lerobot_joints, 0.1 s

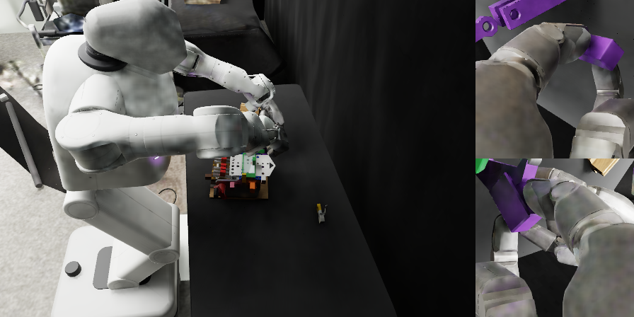R joints 111 -7 -49 80 -22 -17 -18, 476 91 151, -19 50 -84, -95 13 30, 15, tips -42 -83 194, -41 -106 195, -24 -78 97, -5 -82 91, 16 -87 80. L joints 58 -30 29 48 -91 30 12, 503 170 78, -34 -59 -74, 90 3 -44, 10, tips -41 85 192, -41 103 193, -25 77 99, -5 79 94, 14 83 85. Camera 259 -829 1058, 8 68 -73, 99 -12 0
{"right_j1.pos": 110.6, "right_j2.pos": -6.6, "right_j3.pos": -49.4, "right_j4.pos": 79.6, "right_j5.pos": -22.3, "right_j6.pos": -16.8, "right_j7.pos": -18.2, "right_grip.pos": 16, "right_thumb_x.pos": -42.3, "right_thumb_y.pos": -83.0, "right_thumb_z.pos": 194.4, "right_index_x.pos": -41.4, "right_index_y.pos": -105.8, "right_index_z.pos": 195.3, "right_middle_x.pos": -24.3, "right_middle_y.pos": -77.8, "right_middle_z.pos": 96.6, "right_ring_x.pos": -4.5, "right_ring_y.pos": -81.7, "right_ring_z.pos": 91.4, "right_little_x.pos": 16.2, "right_little_y.pos": -87.3, "right_little_z.pos": 80.5, "left_j1.pos": 57.9, "left_j2.pos": -29.7, "left_j3.pos": 29.1, "left_j4.pos": 47.8, "left_j5.pos": -90.9, "left_j6.pos": 30.5, "left_j7.pos": 11.9, "left_grip.pos": 10, "left_thumb_x.pos": -40.7, "left_thumb_y.pos": 85.3, "left_thumb_z.pos": 191.9, "left_index_x.pos": -41.3, "left_index_y.pos": 103.0, "left_index_z.pos": 192.5, "left_middle_x.pos": -25.3, "left_middle_y.pos": 76.8, "left_middle_z.pos": 99.4, "left_ring_x.pos": -5.3, "left_ring_y.pos": 79.2, "left_ring_z.pos": 94.0, "left_little_x.pos": 13.7, "left_little_y.pos": 82.8, "left_little_z.pos": 84.6}

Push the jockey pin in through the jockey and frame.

{"right_j1.pos": 110.2, "right_j2.pos": -6.6, "right_j3.pos": -49.5, "right_j4.pos": 79.1, "right_j5.pos": -22.4, "right_j6.pos": -16.8, "right_j7.pos": -17.9, "right_grip.pos": 0, "right_thumb_x.pos": -42.3, "right_thumb_y.pos": -82.9, "right_thumb_z.pos": 194.4, "right_index_x.pos": -41.3, "right_index_y.pos": -105.6, "right_index_z.pos": 195.3, "right_middle_x.pos": -24.3, "right_middle_y.pos": -77.8, "right_middle_z.pos": 96.6, "right_ring_x.pos": -4.5, "right_ring_y.pos": -81.7, "right_ring_z.pos": 91.4, "right_little_x.pos": 16.2, "right_little_y.pos": -87.4, "right_little_z.pos": 80.4, "left_j1.pos": 57.9, "left_j2.pos": -29.7, "left_j3.pos": 29.1, "left_j4.pos": 47.8, "left_j5.pos": -90.9, "left_j6.pos": 30.5, "left_j7.pos": 11.9, "left_grip.pos": 0, "left_thumb_x.pos": -40.7, "left_thumb_y.pos": 85.2, "left_thumb_z.pos": 192.0, "left_index_x.pos": -41.3, "left_index_y.pos": 103.0, "left_index_z.pos": 192.5, "left_middle_x.pos": -25.3, "left_middle_y.pos": 76.8, "left_middle_z.pos": 99.3, "left_ring_x.pos": -5.3, "left_ring_y.pos": 79.2, "left_ring_z.pos": 94.0, "left_little_x.pos": 13.7, "left_little_y.pos": 82.8, "left_little_z.pos": 84.6}
